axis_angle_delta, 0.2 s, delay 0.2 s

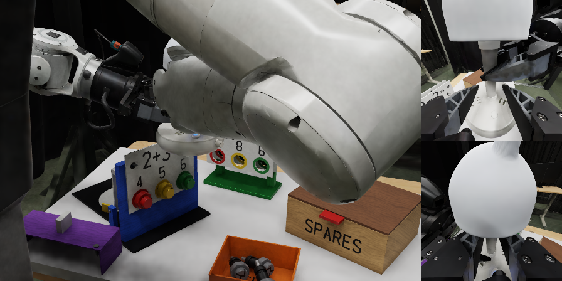R 347 -151 309, 85 40 -35, 42 -91 0, 22. L 346 -139 276, 17 -94 -31, -98 -17 0, 50. Camera -434 -465 611, 86 30 -42, 33 -94 0

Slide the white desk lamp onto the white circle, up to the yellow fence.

right position: 0.2 0.1 0.4; rotation: 0.33 -0.94 0.10 0.6; gripper: 0.0
left position: 0.3 -0.9 -0.2; rotation: 0.40 0.33 0.85 0.3; gripper: 0.9
